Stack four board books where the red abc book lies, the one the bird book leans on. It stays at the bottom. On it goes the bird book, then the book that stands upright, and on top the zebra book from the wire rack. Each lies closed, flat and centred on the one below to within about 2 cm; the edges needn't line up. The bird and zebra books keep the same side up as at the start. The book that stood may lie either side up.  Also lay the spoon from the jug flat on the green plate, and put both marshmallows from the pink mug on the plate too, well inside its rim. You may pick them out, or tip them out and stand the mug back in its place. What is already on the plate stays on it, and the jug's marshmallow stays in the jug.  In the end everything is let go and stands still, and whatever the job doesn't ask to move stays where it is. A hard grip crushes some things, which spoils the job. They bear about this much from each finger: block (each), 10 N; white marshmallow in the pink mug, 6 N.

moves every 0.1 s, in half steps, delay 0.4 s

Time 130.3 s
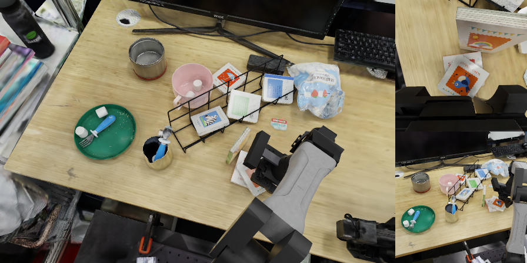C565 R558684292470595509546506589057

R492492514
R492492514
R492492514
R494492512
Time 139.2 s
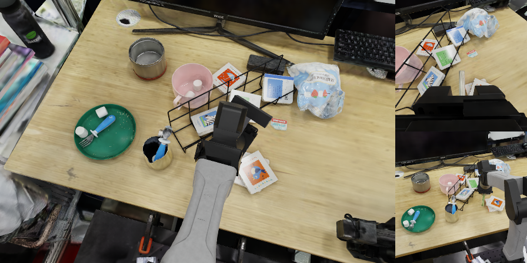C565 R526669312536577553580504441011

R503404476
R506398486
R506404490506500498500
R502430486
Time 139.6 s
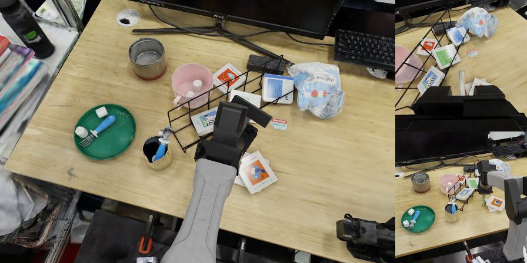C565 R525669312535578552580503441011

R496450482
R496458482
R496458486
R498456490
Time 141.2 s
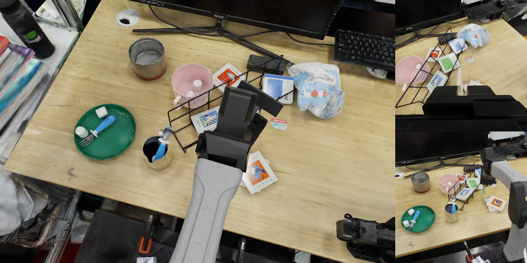C565 R526652311535576554581505441000

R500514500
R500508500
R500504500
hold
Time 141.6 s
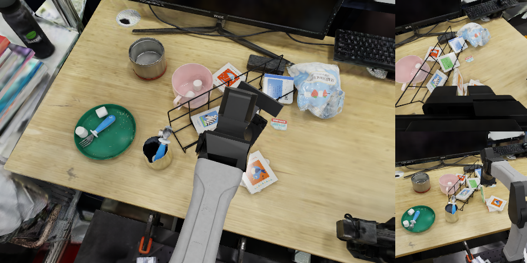C565 R526653310535577553581504441000

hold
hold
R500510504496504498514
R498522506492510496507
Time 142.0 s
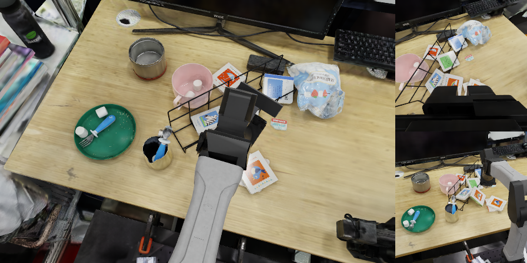C565 R526654310535578552581504441000

R487532522484516490507
R479532533480520482500
R463522555481520476520
R458512563483522472511
R477500543489522474507
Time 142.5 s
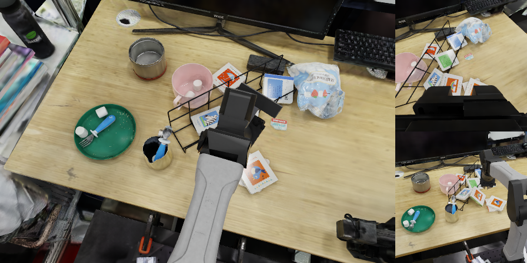C565 R527657310536580548579502439008

R485494534493522476509
R489490524495520478511
R487488534497516480505
R485488526498512484500
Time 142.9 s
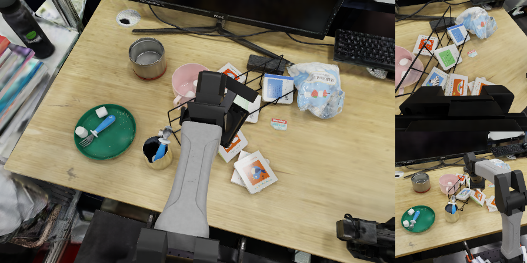C565 R520665319545582536576487436026

R483492522502508486505
R488490518504506488505
R491490524506504490500
R491488526508504490500
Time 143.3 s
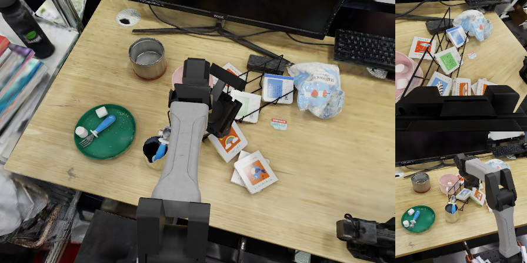C565 R518666324554579529569478431035

R492492520510500492500
R492494514510498494500
R494500510508498496500
R496500508508500496500
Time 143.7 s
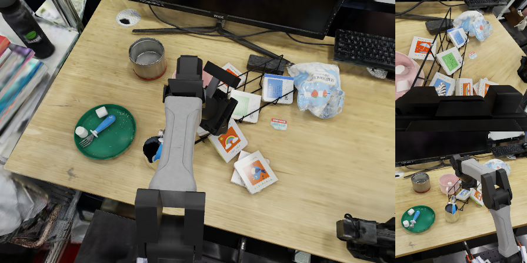C565 R517667326557578526567475430040

R496492514510500496500
R496488516512500494500
R496486518512500494500
R496484518512500494500
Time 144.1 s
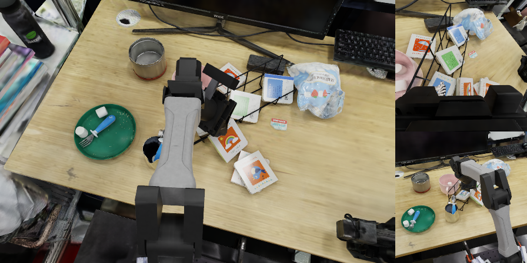C565 R517669325557578525566474430040

R496482518512500494500
R496482518512500494500
R496482518512500494500
R496482516510498496500
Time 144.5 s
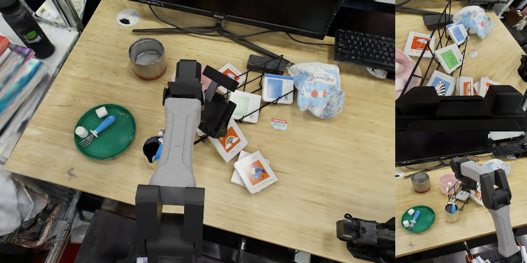C565 R517670325557578524566473430040

R494484512508498498500
R496486508506500498500
R500488502
R500490500
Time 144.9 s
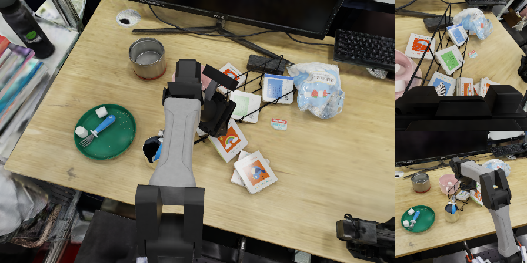C565 R517670326558577526566474430040

R500490500
R500490498
R500490498
R500492498
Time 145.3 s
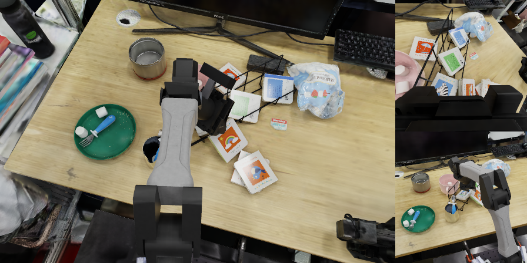C565 R516670327559576528566474429040

R500496498
hold
R500504498
R500504498
R500504498
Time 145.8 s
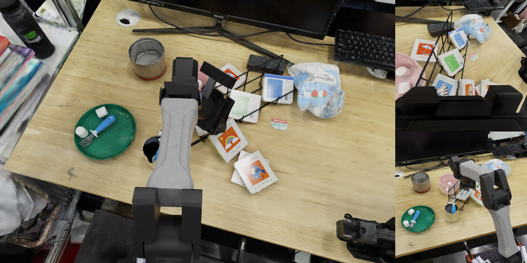C565 R516668327559575529566475429040

R500504498
R500504498
R500504498
R500504498
R500504498
R500502500
R500502502502498500500
R502504500
R502508500
R504504502
R506502506508498500500
R508502506508498500500
R508502508508498500500
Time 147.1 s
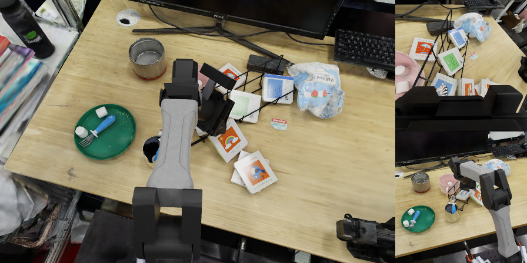C565 R516670326559576528566474429040

R508496510508498500500
R506496510508498500500
R508498508508498500500
R508498506506498500500
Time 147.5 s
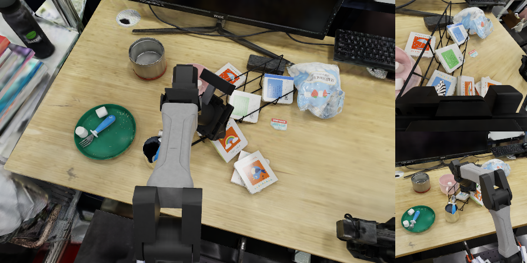C565 R516673325559576527566474430040

R508498504
R508492508
R508490508
R508486510
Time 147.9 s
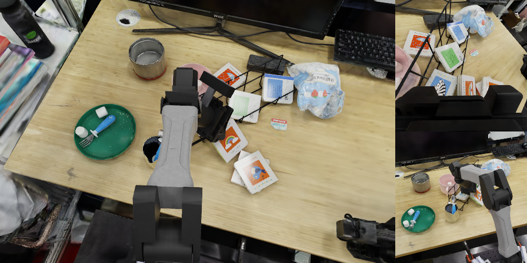C565 R516675324559576527566474429040

R508486510
R508488508
R508486508
R508488508
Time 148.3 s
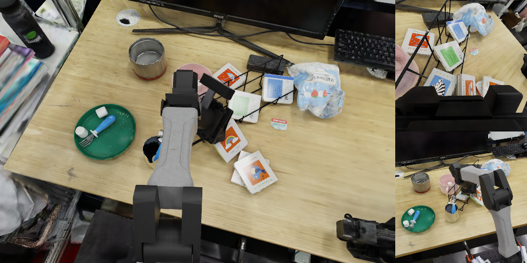C565 R516676324559576527566474429040

R506492506
R504500504
hold
hold
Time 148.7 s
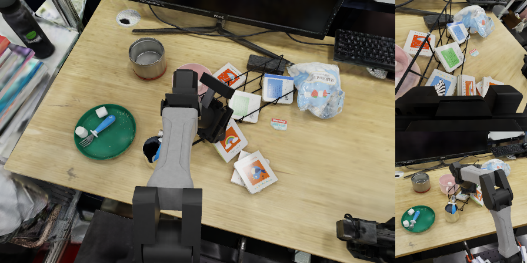C565 R516674324559575528566475429040

R498504500
R498504500
R498504500
hold
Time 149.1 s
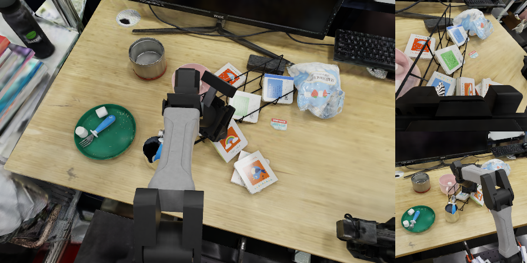C565 R517674325559575530566475429040

R500498498
R500492496
R504488492
R506484488
R508478484
R510476480
R511478478
R511482476
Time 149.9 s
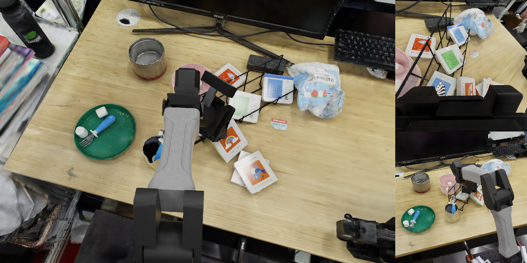C565 R517674325559575530567476429040

R513486474
R515486472
R517486468494498500500
R519488466
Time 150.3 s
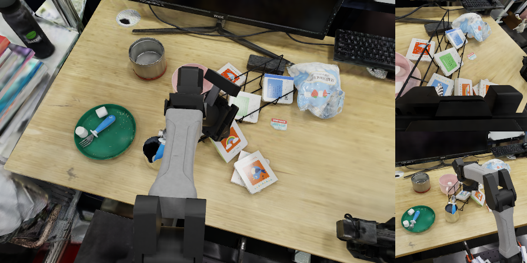C565 R519670325559575531566478429040

R519494468
R519498474
R514508480
R510514484
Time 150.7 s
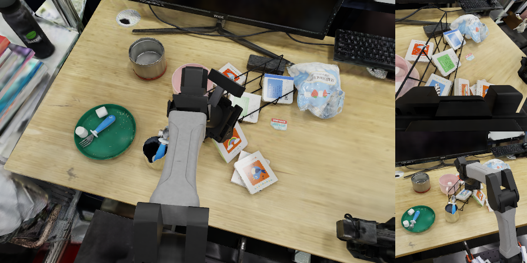C565 R521668322558575532567478429040

R506512490
R504512494
R504510496
R504510496
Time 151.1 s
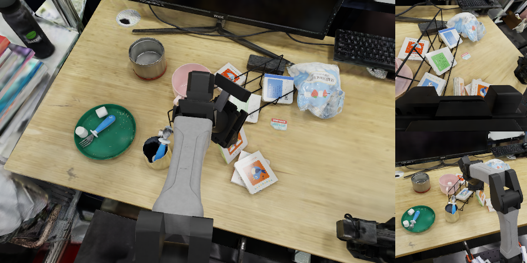C565 R523668318558576530567477430040

R504508494500502498500
R504504494
R502502496
R502500496
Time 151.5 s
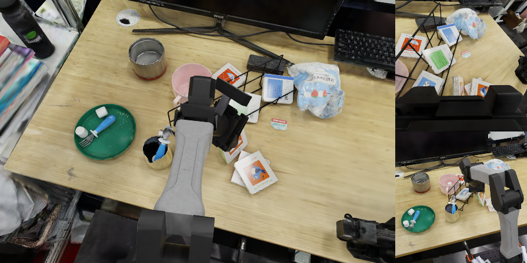C565 R524670317558576530567476430040

R502498496
R502498496
R502498496
R504496496
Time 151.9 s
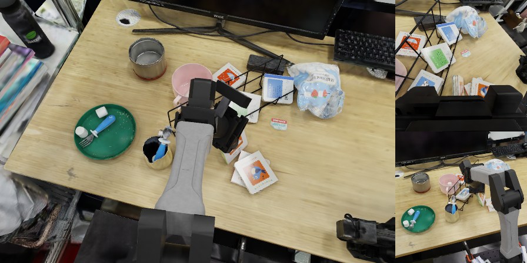C565 R524672317558576529567476430040

R502496498
R502496498
R504498498
hold
hold
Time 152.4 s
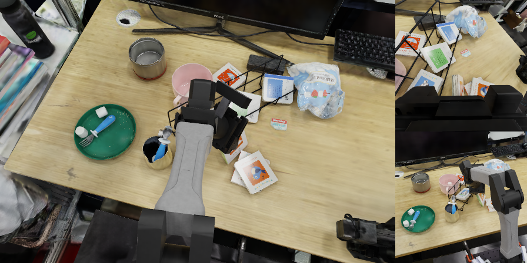C565 R524672316558576530567476430040

hold
R502498498500502500495
R502500498500502500495
R502500500500502500495
R502500500500502500495
R500500500500502500495
R500500500500500500495
R500500500498500500495
R498500500498500500495
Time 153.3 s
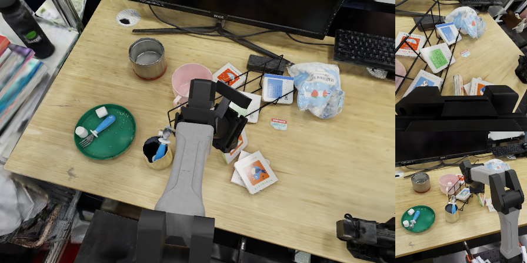C565 R524671316558576529567476430030

R498500500498500500495
R498500500498500500495
R498500500498500502495
R498500500498500502495
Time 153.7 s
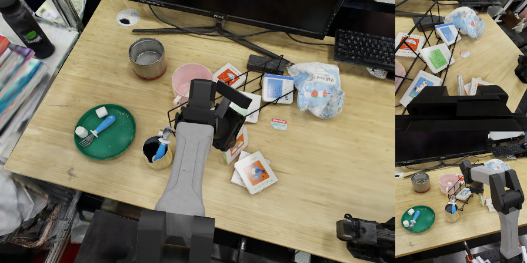C565 R524671316559575529566476429021

R498500500498498502495
R498502500498498500495
R500502500498498500495
R498496498498498500507
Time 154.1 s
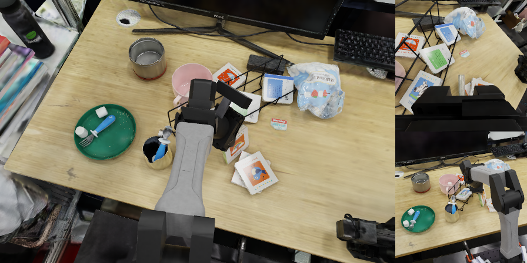C565 R525671316559575529566476429013

R496490496496500502500
R496470494
R494452494496498500500
R498438494
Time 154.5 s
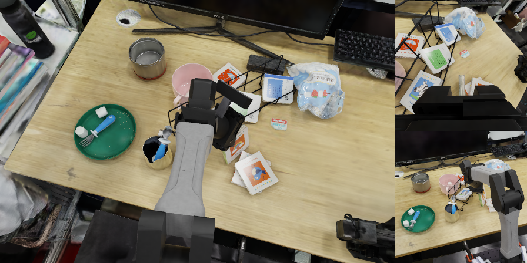C565 R524671316559575529566476429012

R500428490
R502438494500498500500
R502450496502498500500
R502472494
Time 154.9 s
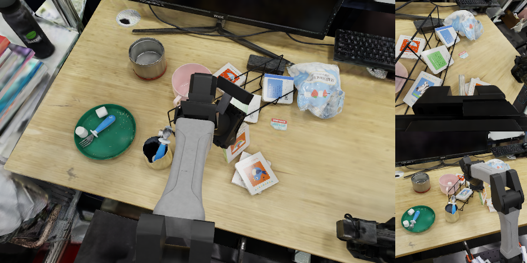C565 R524666316559576528566475429012

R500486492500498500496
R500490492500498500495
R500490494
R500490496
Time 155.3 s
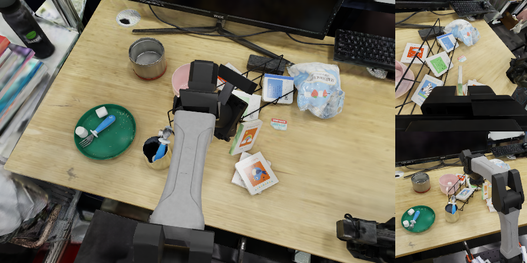C565 R525658317559576529566476429006

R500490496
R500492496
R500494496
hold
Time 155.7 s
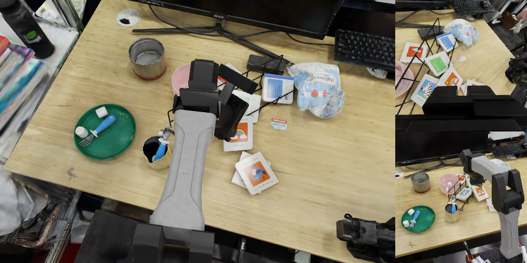C565 R525657317559576528566475429000

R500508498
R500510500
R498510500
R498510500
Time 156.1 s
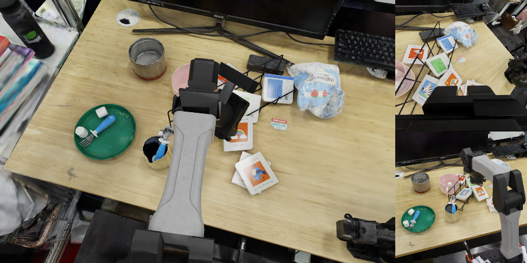C565 R525655316559575530566476429000

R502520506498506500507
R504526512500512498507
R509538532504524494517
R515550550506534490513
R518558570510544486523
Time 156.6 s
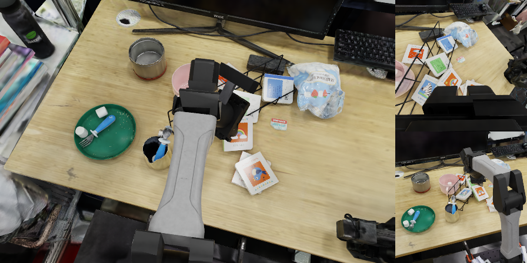C565 R525655316559575530566476429000

R516556576514548482515
R516542574520548481522
R510530572522546481511
R501518546516532484507
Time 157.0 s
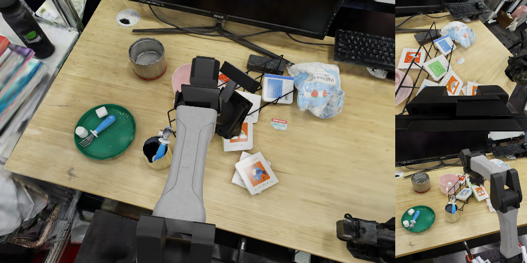C565 R527659321563574526559476423023

R497516534514522488500
R497520522512516490506
R497524522510510492506
R494532518508506494500
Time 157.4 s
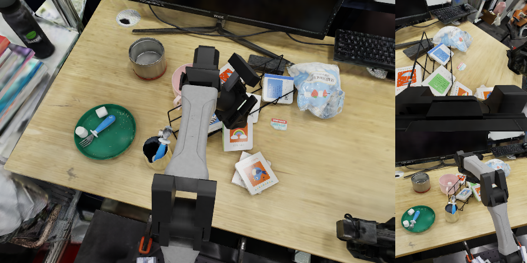C565 R530665334572567518540482410048

R494542514506502494500
R494552510504502496500
R494532514506502496500
R493512522512502494500
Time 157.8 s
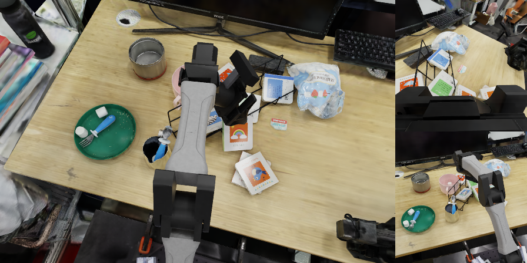C565 R531665336575564516533486407053

R495508524514502494500
R495512520512502494500
R496510518510502494500
R496506518512502494500
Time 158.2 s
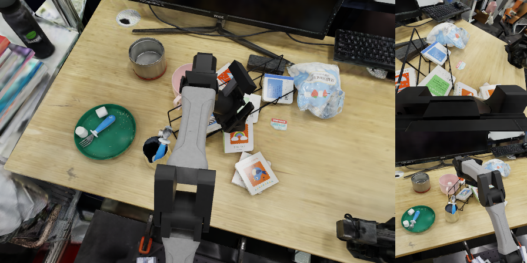C565 R531672334575565513532482407053

R496504518512502494500
R496504514510502496500
R496498516510502496500
R496494518510502494500
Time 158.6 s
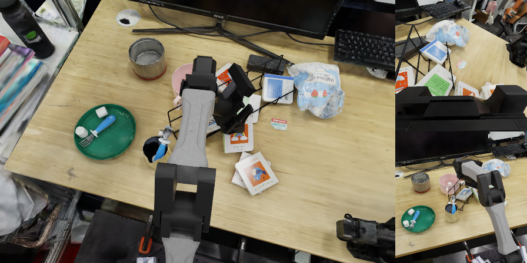C565 R531675334575565513532482407053

R496494516510502494500
R496494516510502494500
R496494516510502496500
R496492516510502496500
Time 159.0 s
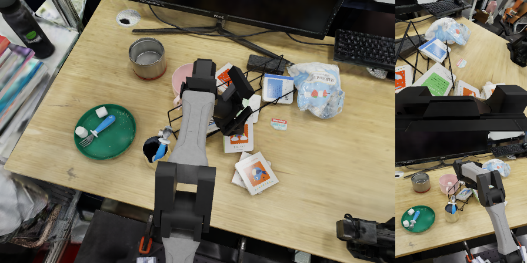C565 R531677333575565513532481407053

R496492516510502496500
R496492514508502496500
R494494512506500496500
R494494510
R496496508
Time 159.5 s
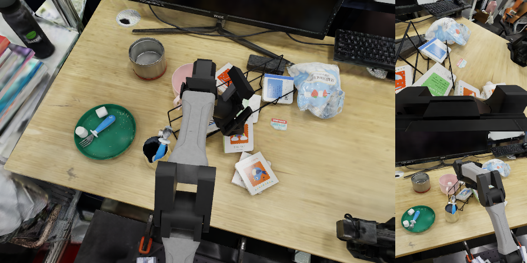C565 R531677334575564513532482407053

R498498504
hold
hold
hold
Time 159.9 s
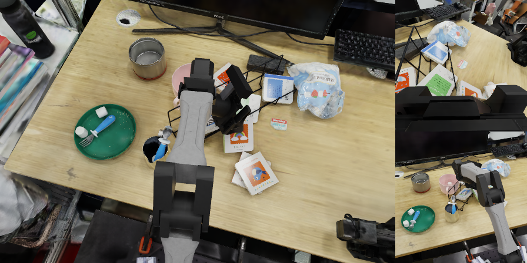C565 R531677335576563515531484406053

R502500498
R502500496500502502500
R504498492
R504498490498504504500
R508496484498506504500
R510492480496508504500
R509490476496510502500
R509486472498514502500
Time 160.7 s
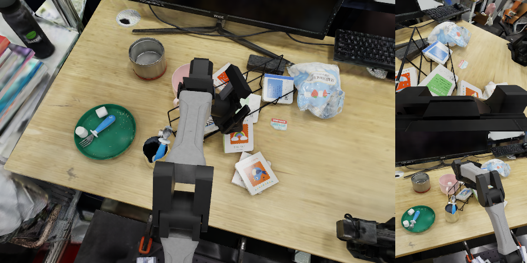C565 R530677335577563515531485406053

R509488468498516502500
R509486464498518502500
R507484464500520502500
R507484462500522502500
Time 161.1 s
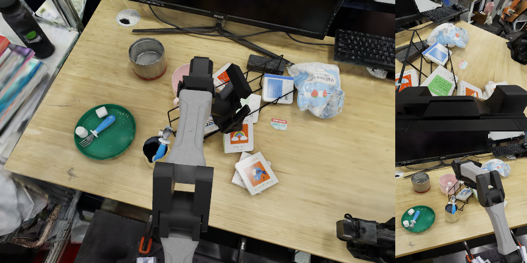C565 R530675336577563515528487405053

R507486466500518502500
R507490470498516502500
R507496474496510502500
R507496478494508502500
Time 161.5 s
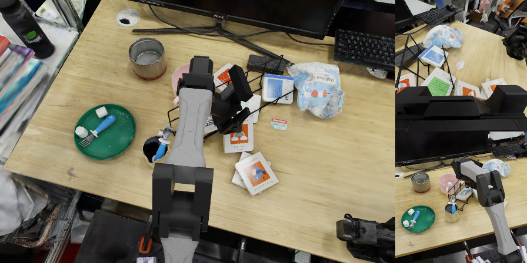C565 R530674334577563511521491403053

R506500480494504502500
R508500480492504502500
R508502480492502502500
R506502482492502502500
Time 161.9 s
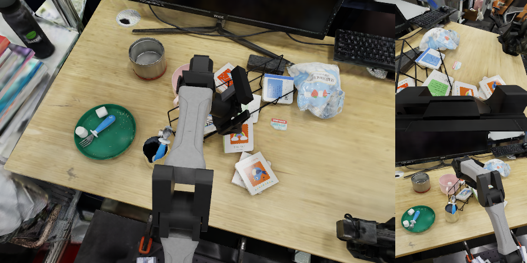C565 R530672333578563508515494401053

R508502484494502502500
R506502486494502502500
R506502488
R502502492
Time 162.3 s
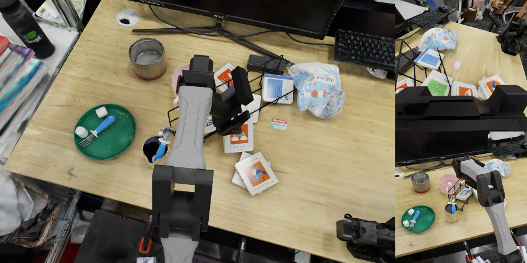C565 R530672332578563508515494401053

hold
hold
R496502502
R496502502
